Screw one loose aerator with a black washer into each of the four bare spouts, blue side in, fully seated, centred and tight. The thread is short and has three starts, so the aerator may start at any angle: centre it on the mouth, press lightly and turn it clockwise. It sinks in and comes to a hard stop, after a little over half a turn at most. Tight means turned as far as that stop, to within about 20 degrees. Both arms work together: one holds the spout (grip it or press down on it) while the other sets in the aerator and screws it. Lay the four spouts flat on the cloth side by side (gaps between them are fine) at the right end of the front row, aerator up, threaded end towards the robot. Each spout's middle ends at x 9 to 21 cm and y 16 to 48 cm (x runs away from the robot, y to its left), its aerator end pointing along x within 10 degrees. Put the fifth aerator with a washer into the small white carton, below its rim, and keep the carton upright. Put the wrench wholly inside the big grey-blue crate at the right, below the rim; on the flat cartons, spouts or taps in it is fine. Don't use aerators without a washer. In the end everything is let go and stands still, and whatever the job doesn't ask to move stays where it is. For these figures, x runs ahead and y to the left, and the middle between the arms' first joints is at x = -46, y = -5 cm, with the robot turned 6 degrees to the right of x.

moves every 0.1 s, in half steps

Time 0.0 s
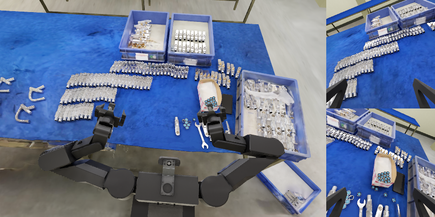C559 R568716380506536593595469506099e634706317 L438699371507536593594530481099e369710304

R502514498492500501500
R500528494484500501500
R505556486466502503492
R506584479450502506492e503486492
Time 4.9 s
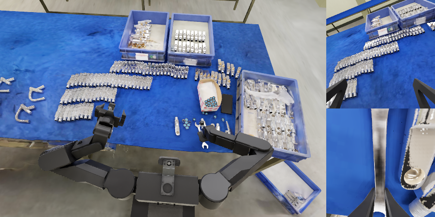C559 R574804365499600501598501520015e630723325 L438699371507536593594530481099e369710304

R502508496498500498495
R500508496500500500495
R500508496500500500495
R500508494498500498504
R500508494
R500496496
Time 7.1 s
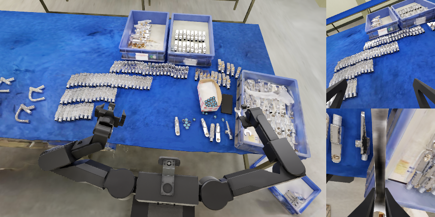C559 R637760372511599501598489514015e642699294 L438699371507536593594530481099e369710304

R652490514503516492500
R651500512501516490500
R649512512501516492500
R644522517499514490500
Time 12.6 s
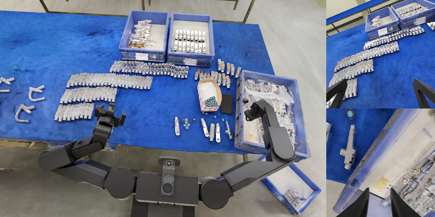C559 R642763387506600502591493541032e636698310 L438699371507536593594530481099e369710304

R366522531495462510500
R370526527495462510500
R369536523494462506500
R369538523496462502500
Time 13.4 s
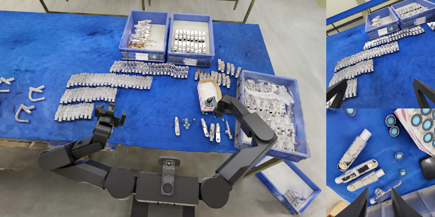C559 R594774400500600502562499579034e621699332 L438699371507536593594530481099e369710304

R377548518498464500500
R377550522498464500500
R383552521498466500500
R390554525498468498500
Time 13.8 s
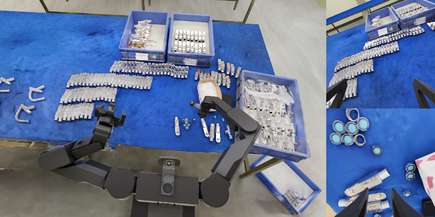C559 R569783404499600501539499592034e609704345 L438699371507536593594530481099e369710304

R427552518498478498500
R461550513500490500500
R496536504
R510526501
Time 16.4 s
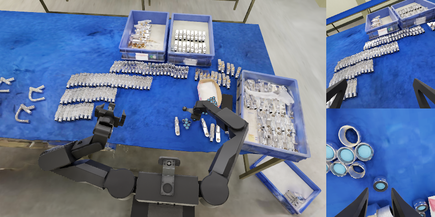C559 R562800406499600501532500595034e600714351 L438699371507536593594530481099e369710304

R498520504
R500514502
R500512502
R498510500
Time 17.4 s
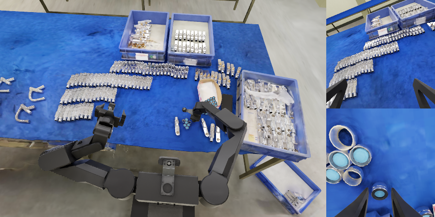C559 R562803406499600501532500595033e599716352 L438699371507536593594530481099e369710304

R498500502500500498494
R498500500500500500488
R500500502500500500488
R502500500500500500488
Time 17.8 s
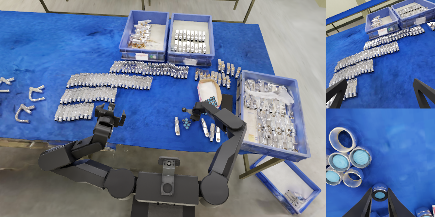C559 R562804407499600501532499595023e599716352 L438699371507536593594530481099e369710304

R502500500500500500488
R502500500500500500494
R502500500500500500494
R502500500500500500494
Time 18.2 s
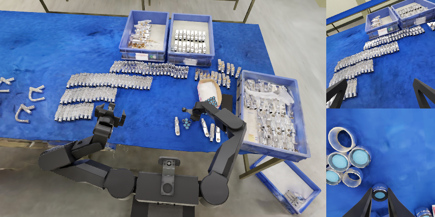C559 R562804407499600501532499595022e599715352 L438699371507536593594530481099e369710304

R502500500500500500504
R502488500
R500474500
R492442499502498504500
R486418495505496508500
R467410493518484527500 L510512503498506494500e497490488
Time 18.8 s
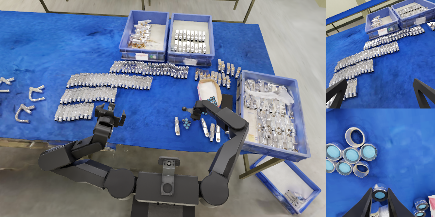C559 R560796406495600503530499595023e602712350 L439700371509536593594528480099e369711304

R445424486528474544500 L521524506493512489500e497494486
R439446467526468548500 L537550509484524477500
R435452461526468548500 L559574513479536464500
R431456459526468548500 L556592520475536462494
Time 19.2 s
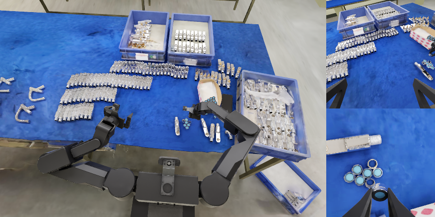C559 R549784404461590520512484598023e613711342 L452711372539541583589506455098e368712302

R432460457526468548500 L556592522473536462494
R433460459526468550500 L551590530473534460488
R435460461526468550500 L553596532471536460488
R437460461526470548500 L551606534469536462488
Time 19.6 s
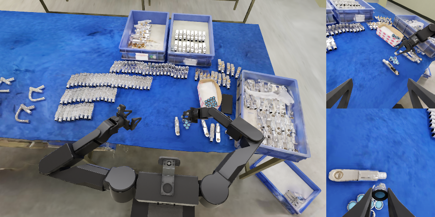C559 R536776397429566523499465594023e620718337 L465727374572537558568475431080e368717303

R437460463526470548500 L557608538469536460488
R437460463526470548500 L563612537467536459488
R439462465526470548500 L561614537467538461488
R437464465526470548500 L560618541469536460488
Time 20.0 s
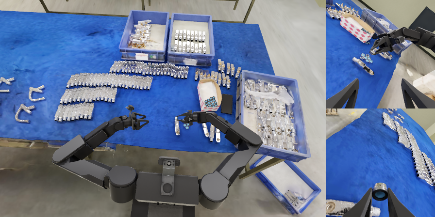C559 R524769392407533516495445583023e621727335 L480745377595519525531446422061e374731317

R435468465526470546500 L560618547469534460488
R429470466526470546500 L561606541472528470488
R431472471526472544500 L563588539478520478492
R443484485514484525500 L552548526487508487500
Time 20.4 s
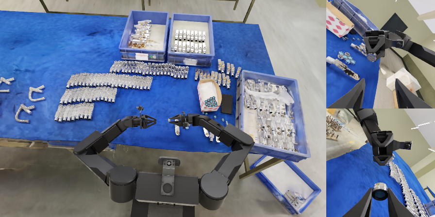C559 R511764384400502498497429571023e616736338 L493761382600500502502431427045e388749332

R454494498501498508500 L546532520492498499500
R472490504 L528512504
R482490501 L518506501
R488492501 L514504499
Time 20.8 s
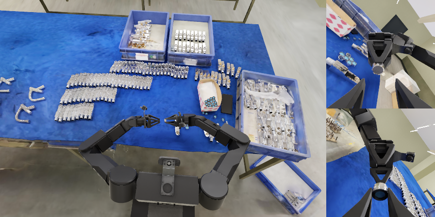C559 R506764384400501497498429570023e613738341 L498763384600501503503429429045e391752335

R494492500 L510502497
R498492502 L506504498
R498492502 L504504498
R498492502 L504504498
R498492502 L504502498
R498492502 L504502498
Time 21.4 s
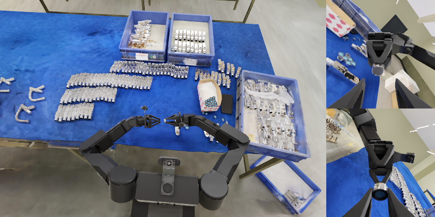C559 R505764384400500497498429571023e612738341 L498763384600500503502429429045e392752335

R498494500 L504502498
R498496500 L504504498
L504504498
L504502498
L504502498
L504502498
L504502500
L514502503
L524502504
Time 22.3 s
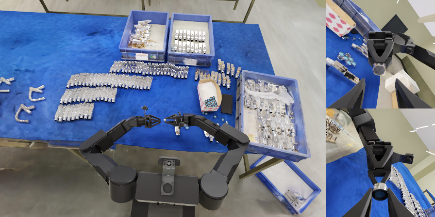C559 R505763384400500498499429571023e612738341 L499763384600501503502429429045e392753336

L524502502
L518502505
L515502507
L517500507
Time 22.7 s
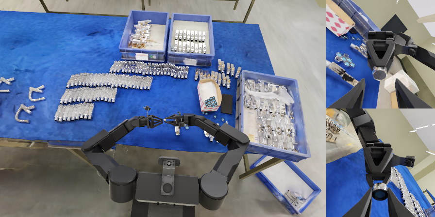C559 R505763384400500498499429571023e612738341 L503764384600500502502429430045e395754337

L519498507
L517498507
L515498507
L510500505
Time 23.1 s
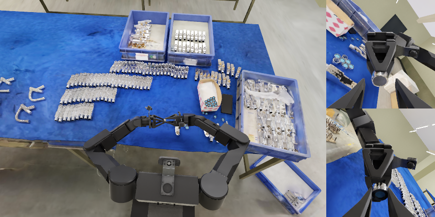C559 R505763384400500498499429571023e612738341 L505764384600500502502429430045e396755339

L508498505
L506498506
L504498506
L504498504
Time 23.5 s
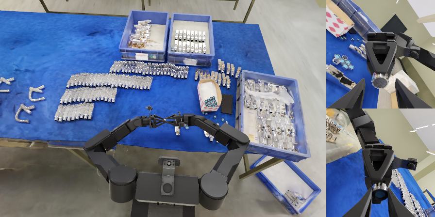C559 R505763384400500498499429571023e612738341 L506764384600500502502429430045e397755339

L502498506
L502498504
L502498504
L502498504
L502498504
L502498504
L502498504
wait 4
L500500500500500500494
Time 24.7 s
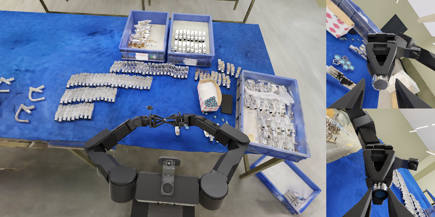C559 R505763384400500498499429571022e612738341 L506764384600501502502429430043e397755339

L500500500500500500494
L500500500500500500488
L500500500500500500488
L500500500500500500488
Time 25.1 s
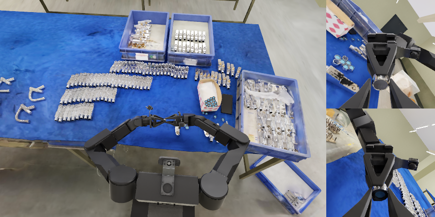C559 R505763384400500498499429571022e612738341 L506764384600501502502429430026e397755339

L500500500500500500488
L500500500500500500488
L500500500500500500488
L500502500500500500494
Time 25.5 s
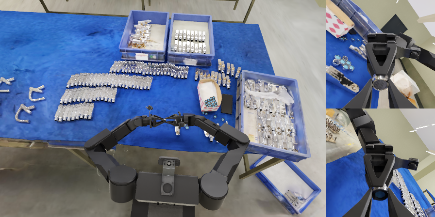C559 R505763384400500498499429571022e612738341 L506764385600501502502429429022e397755339

L500500500500500500494
L500502500500500500494
L500500500500500500504
R500500500502500500516
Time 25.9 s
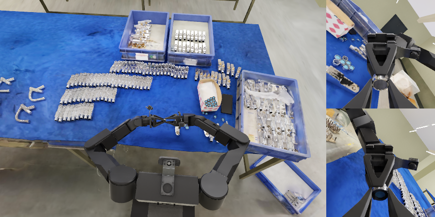C559 R505763385400500498499429571024e612738341 L506764385600501502502429429022e397755339

R500500500500500500516
R500500500500500498511
hold
hold
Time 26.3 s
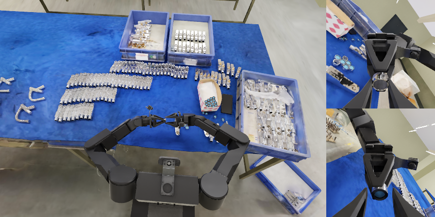C559 R505763385400500498499429571037e613738341 L506764385600501502502429429022e397755339

hold
R512502499
R524502500
R558508497503498490500 L488500501
R592512495507498481500 L476500500
R609516489517498461500 L452502504497496510500
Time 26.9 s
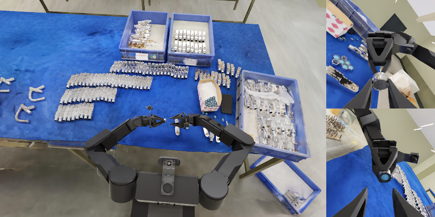C559 R517766383401509496491428569037e618734337 L505764384600502502502429430023e396754339

R604518474522492446500 L430508508492492523500
R593512462524486444500 L427502512489486539500
R591516461522486444500 L446492506488486549500
R593522458520488444500 L463484495488492549500
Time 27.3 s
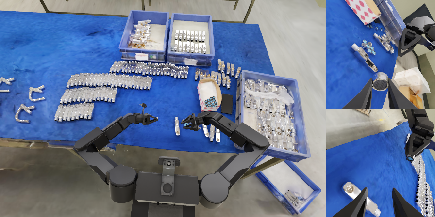C559 R536771377413549492456430556037e627718329 L492768390594533512533428439023e388743336

R595526460521488442500 L465488493486492549500
R595526458522486444500 L462498497486490551500
R591524459520486444500 L460498497486490551500
R593526456520488444500 L460502499486488553500
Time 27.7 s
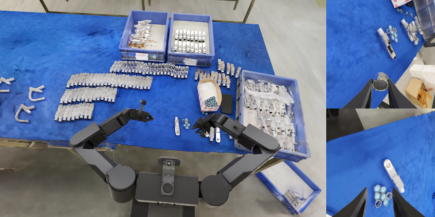C559 R556777371442581496425448542037e631708322 L483770392572569513566440454023e387731338

R591528457520486444500 L460504501486488553500e516458525
R592530452518486444500 L464506501486490551500e527460534
R590534453518486444500 L476510500484492549500
R589534453518486444500 L472514502484492551500
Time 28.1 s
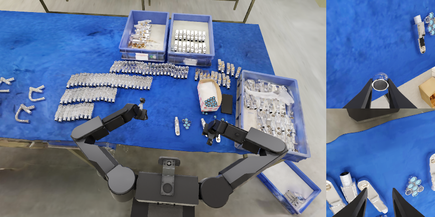C559 R575784365480598507407479529037e633701318 L473773393538592509588467467023e392722345

R589538453518486444500 L469514509484490553500
R558538467511488465500 L467518511486488549500
R528540480503494484500 L469518513487488543500
R516530497501498492500e508534499 L475514508490492529500
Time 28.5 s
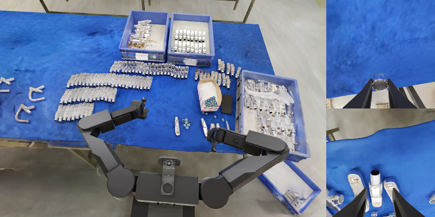C559 R586790361503599515403500522037e633701318 L467776394506600501597495476023e402712353

R508522499e510534497 L483510507493494519500e531452516
R498516494 L488504503499496508500e517462507
R506502500 L492494505
R508500499
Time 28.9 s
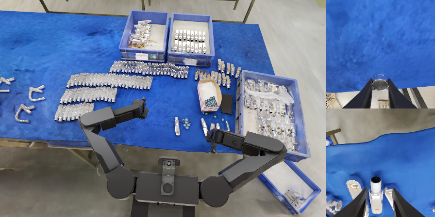C559 R586793360503599513402500521037e633705319 L465776395500600500597500478023e406707355

R508500499 L500504496
R506500500 L500502496
R506500500 L500504496
R506500500 L500504496
R506500500 L500502496
R506500500 L500504496
R506500500 L500504496
L500502496
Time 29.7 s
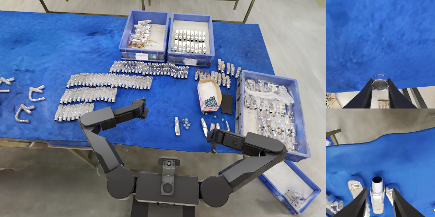C559 R586793360503599513402500522037e633705318 L465776395500600500597500478023e406707355

L500502496
L500504496
L500504496
R505518510518500497496 L500502496498500500490
R510534521536500493500 L500502496
R506548506532500493500
